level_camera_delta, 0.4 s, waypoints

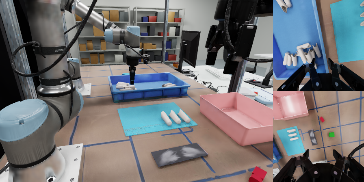R 204 98 384, -7 100 0, 1 0 -100, 87. L -27 319 946, -3 100 9, 4 9 -99, 52. Camera 448, 0 37 93, 100 -1 0

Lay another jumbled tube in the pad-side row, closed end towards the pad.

R500500500 L430519548506455498499
